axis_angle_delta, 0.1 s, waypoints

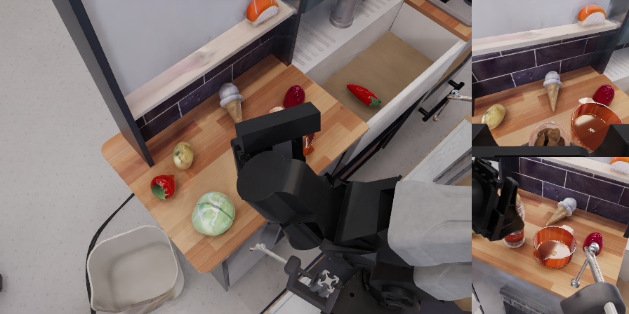R 250 24 161, 84 -33 -43, -36 -93 0, 41. Camera 79 217 679, 34 -30 -89, -65 -76 1

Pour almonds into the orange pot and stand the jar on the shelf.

position: -1.0 0.5 1.1; rotation: 0.78 0.53 -0.34 15.5; gripper: 0.0
